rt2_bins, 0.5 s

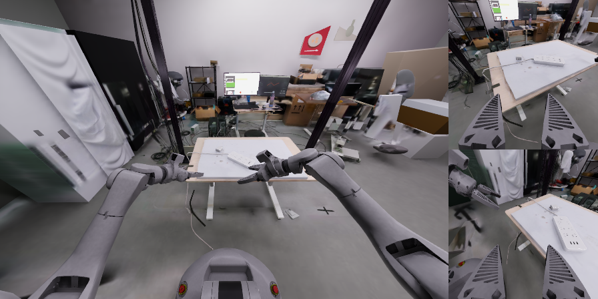R 539 -93 140, 42 59 -68, 81 -58 0, 119. L 582 210 124, 69 -33 -64, -43 -90 0, 118. Base. Camera 48 24 673, 81 0 -59, 0 -100 0

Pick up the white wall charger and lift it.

0 128 128 128 128 128 128 2 128 128 128 128 128 128 3 146 118 131
